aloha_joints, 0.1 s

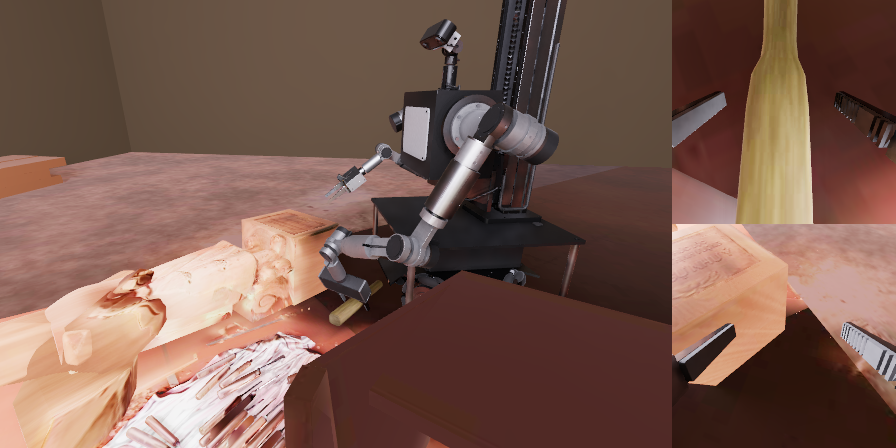R joints 65 -70 -69 -138 28 65 2, 317 -399 294, 79 0 -62, 0 -100 0, 92. L joints -115 -96 162 -56 -59 61 83, 259 3 21, -35 -44 -83, -76 65 -2, 92. Camera 436 1045 702, -10 -93 -34, -99 10 0
[-2.007, -1.681, 2.823, -0.973, -1.023, 1.065, 1.446, 1.00, 1.135, -1.215, -1.199, -2.409, 0.492, 1.126, 0.036, 1.00]

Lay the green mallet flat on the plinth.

[-2.005, -1.675, 2.831, -0.987, -1.016, 1.060, 1.437, 0.56, 1.135, -1.215, -1.199, -2.409, 0.492, 1.126, 0.036, 1.00]
